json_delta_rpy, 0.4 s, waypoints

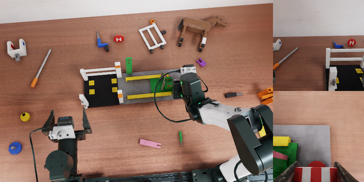R 381 -160 43, 72 2 -69, 2 -100 -1, 40. L 243 260 187, 99 3 -10, 3 -100 -4, 96. Camera 49 61 910, 33 -4 -94, -8 -100 1

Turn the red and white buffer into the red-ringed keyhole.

{"right": {"position": {"x": 6.1, "y": -0.9, "z": 1.1}, "rotation": {"roll": 1.1, "pitch": 1.5, "yaw": 0.4}, "grip": 0.27}, "left": {"position": {"x": 0.0, "y": 0.0, "z": 0.3}, "rotation": {"roll": 0.0, "pitch": -0.1, "yaw": 0.0}}}
